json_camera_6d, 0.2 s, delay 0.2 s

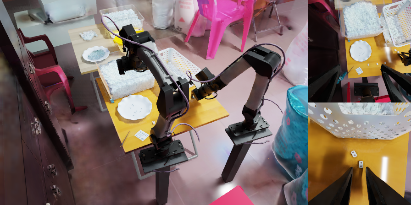R 231 -38 1368, -35 24 91, 80 -43 42, 28. L -93 -144 1071, -15 29 95, 95 -21 22, 90. Camera 991, -1 -69 -72
{"right": {"position": [0.231, -0.038, 1.368], "rotation": [-0.489, -0.871, 0.041, 0.799, -0.429, 0.421], "gripper": 0.028}, "left": {"position": [-0.093, -0.144, 1.071], "rotation": [-0.266, -0.933, 0.241, 0.952, -0.215, 0.218], "gripper": 0.090}}

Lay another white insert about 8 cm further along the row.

{"right": {"position": [0.226, -0.056, 1.369], "rotation": [-0.439, -0.898, -0.011, 0.826, -0.408, 0.390], "gripper": 0.029}, "left": {"position": [-0.093, -0.144, 1.071], "rotation": [-0.265, -0.934, 0.241, 0.952, -0.214, 0.218], "gripper": 0.090}}
